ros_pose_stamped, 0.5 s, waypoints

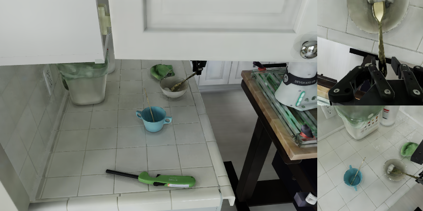R 408 -136 96, 1 16 -99, 21 -97 -16, 38. Camera 695 904 740, -8 -78 -62, -99 11 0
pose: {position: {x: 0.4080, y: -0.1360, z: 0.0961}, orientation: {x: -0.991, y: -0.104, z: -0.014, w: 0.081}}
gripper: {position: 0.0379}

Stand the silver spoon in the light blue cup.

pose: {position: {x: 0.4074, y: -0.1330, z: 0.0920}, orientation: {x: -0.990, y: -0.117, z: -0.014, w: 0.082}}
gripper: {position: 0.0377}
